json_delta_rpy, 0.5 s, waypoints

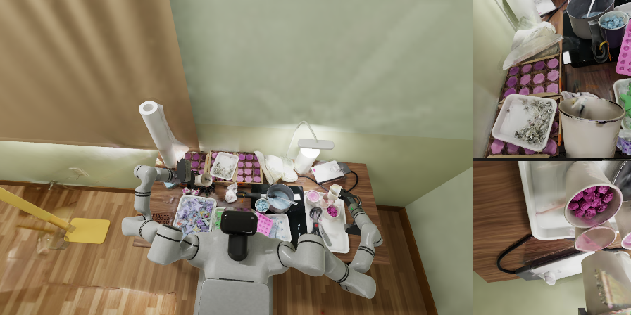R 385 -526 183, 84 2 -55, 5 99 10, 5. L 369 220 229, 33 -50 -80, -94 -8 -34, 55. Camera -171 5 1347, 53 2 -85, 6 -100 1

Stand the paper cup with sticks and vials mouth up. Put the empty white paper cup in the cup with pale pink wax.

{"right": {"position": {"x": 7.6, "y": -2.0, "z": -3.3}, "rotation": {"roll": 1.4, "pitch": -2.0, "yaw": -0.5}, "grip": 0.00}, "left": {"position": {"x": -3.3, "y": -150.0, "z": 6.5}, "rotation": {"roll": -15.1, "pitch": -1.8, "yaw": -5.5}, "grip": 0.75}}
